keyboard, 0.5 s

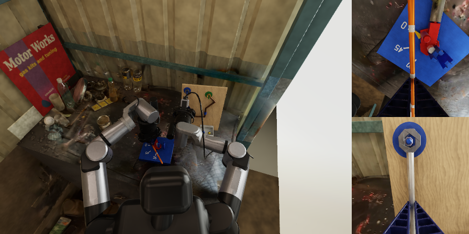R 65 833 773, 11 21 97, 99 0 -12, 9. L -133 906 539, 0 100 0, 87 0 48, 7. Camera 1040, 0 78 63, 100 0 0

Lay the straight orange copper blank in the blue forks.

R> d1 f1 w2 z12 L> x7
